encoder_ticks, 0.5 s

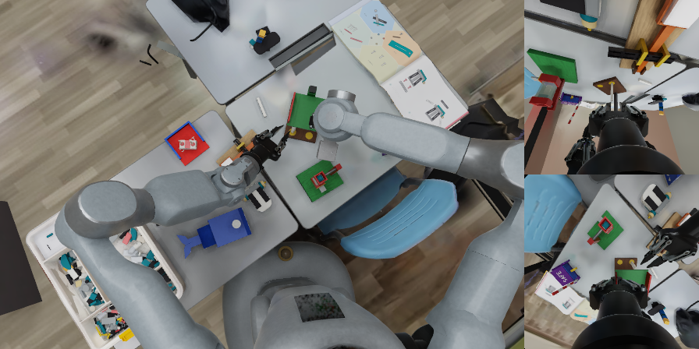R joints 40 59 -84 94 -12 6 -68, 533 -120 150, 24 -8 -97, 31 95 0, 5. L joints 144 60 -68 -101 82 21 17, 541 -13 105, 60 -61 -52, 71 70 -1, 26. Camera 257 85 1165, 14 -2 -99, -10 -100 0
2499,2715,1096,3113,1910,2118,1272,5,3685,2730,1280,897,2985,2290,2242,26

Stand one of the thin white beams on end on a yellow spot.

2499,2715,1096,3113,1910,2118,1272,0,3639,2678,1240,816,2833,2184,2319,27
